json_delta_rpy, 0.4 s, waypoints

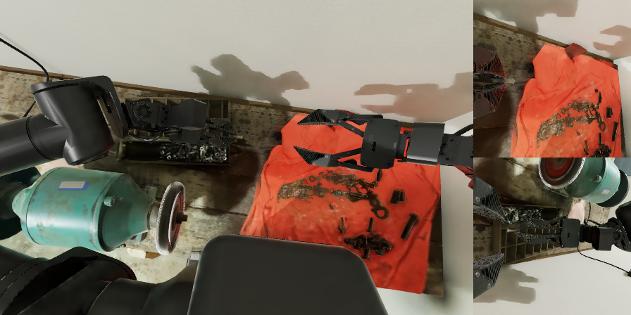R 320 -62 291, 15 84 -52, 96 -1 26, 44. L 340 82 155, 15 -71 -69, -99 -8 -14, 6. Camera 169 44 727, 20 3 -98, 15 -99 0

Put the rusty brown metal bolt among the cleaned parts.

{"right": {"position": {"x": 0.2, "y": -0.3, "z": -0.3}, "rotation": {"roll": 0.0, "pitch": 0.0, "yaw": -0.1}}, "left": {"position": {"x": -27.9, "y": 94.4, "z": -101.1}, "rotation": {"roll": 9.1, "pitch": 12.1, "yaw": 4.2}, "grip": 0.00}}
